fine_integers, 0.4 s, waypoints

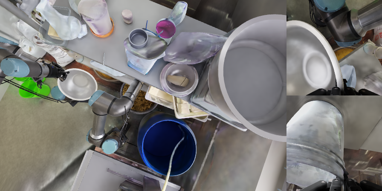R 824 145 166, 74 34 -58, -49 87 -11, 7. L 219 249 422, 21 11 -97, 24 96 16, 5. Camera 413 -270 1187, 6 6 -100, 70 -72 0
82421,14542,16604,-6118,21037,1723,662,21878,24873,42162,3873,29130,1966,487

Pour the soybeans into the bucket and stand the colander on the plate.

82606,14626,16030,-6142,21224,1753,10,21867,24874,42158,3858,29137,1962,0
